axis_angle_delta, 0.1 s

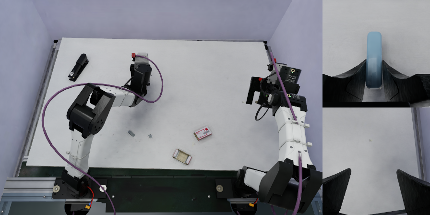R 301 -386 178, 67 -13 -73, -19 -98 0, 94. L 513 99 54, 93 5 -36, 4 -100 -5, 28. Camera -175 12 948, 49 -1 -87, 0 -100 1

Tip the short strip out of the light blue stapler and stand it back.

right position: 0.0 0.0 0.0
left position: -1.1 -0.7 -0.2; rotation: -0.65 0.74 -0.15 3.6; gripper: 0.0
